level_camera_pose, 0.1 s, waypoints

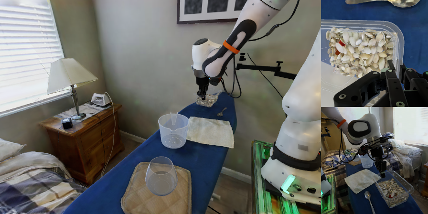R 265 338 895, 22 92 32, -52 39 -76, 11. Camera 438, 0 41 91, 100 0 0
R566585474522592532448539424011

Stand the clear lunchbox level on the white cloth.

R566585473522592532447539424000
